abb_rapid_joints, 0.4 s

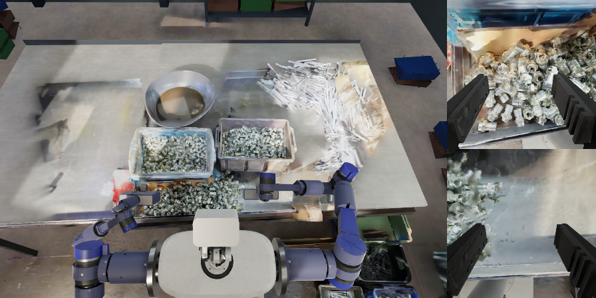R joints -28 71 19 -125 45 114 88, 365 -186 125, 43 -1 -90, -1 -100 1, 49. L joints 58 65 -44 -141 -24 115 -61, 356 321 146, 53 -13 -84, -8 -99 10, 46. Camera -125 -7 1334, 52 -2 -85, -2 -100 1
T_ROB_R: MoveAbsJ [-27.9,71.4,19.3,-125.2,44.9,114.2,87.9], vmax, fine, tool0;
T_ROB_R: g_MoveTo 48.7;
T_ROB_L: MoveAbsJ [58.3,65.3,-44.3,-141.4,-23.8,115.2,-60.6], vmax, fine, tool0;
T_ROB_L: g_MoveTo 45.8;

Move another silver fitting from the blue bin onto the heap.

T_ROB_R: g_MoveTo 49.1;
T_ROB_L: MoveAbsJ [61.0,59.6,-52.7,-141.5,-28.9,111.6,-55.8], vmax, fine, tool0;
T_ROB_L: g_MoveTo 45.7;
